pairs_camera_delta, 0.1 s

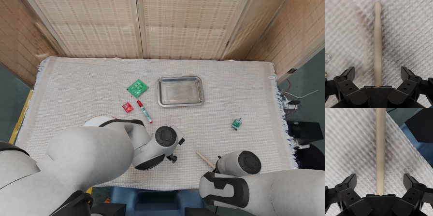R 257 289 827, -2 38 92, -68 67 -29, 85. L 6 214 853, -2 38 92, 71 65 -26, 85. Camera 889, 2 -38 -92

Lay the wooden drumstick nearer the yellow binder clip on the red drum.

R: position x=+0 y=+0 z=+0 rotation rx=+0.0 ry=+0.0 rz=-0.1 | L: position x=+0 y=+0 z=+0 rotation rx=+0.0 ry=-0.1 rz=+0.0 grip=-40
